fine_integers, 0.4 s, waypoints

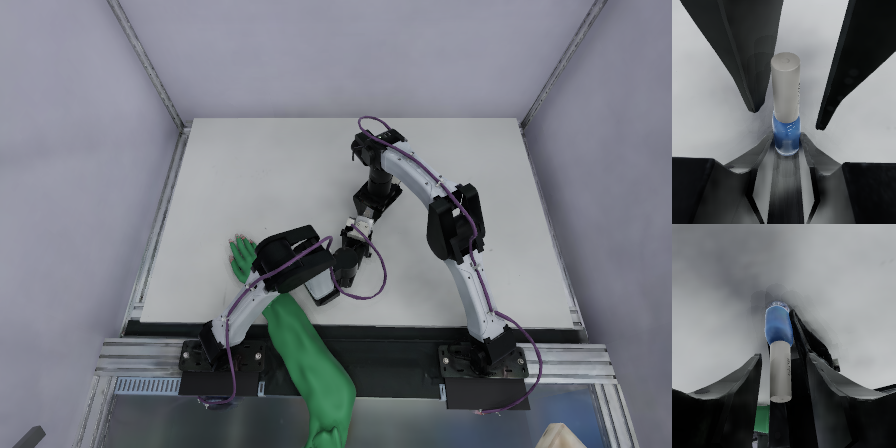R 364 -45 66, -3 0 -100, -62 -78 2, 39. L 355 -36 24, 94 -33 -4, -33 -94 -1, 21. Camera -164 13 945, 50 3 -87, 2 -100 -2
36442,-4453,6557,29542,-10326,-459,3939,35462,-3625,2415,20842,-3567,20061,2051

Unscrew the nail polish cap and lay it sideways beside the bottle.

36800,-4336,7011,29698,-10370,-89,3834,35462,-3625,2415,20892,-3551,19998,0
